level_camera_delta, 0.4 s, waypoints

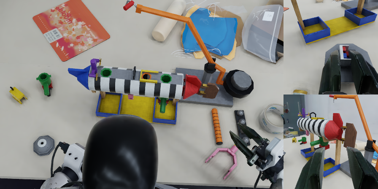R 236 703 301, -68 -21 70, 72 -1 70, 27. L -124 821 304, 54 27 80, 83 0 -56, 13. Camera 893, 0 87 50, 100 0 0

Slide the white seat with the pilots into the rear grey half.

R500499500499500500501 L499501500498500500514
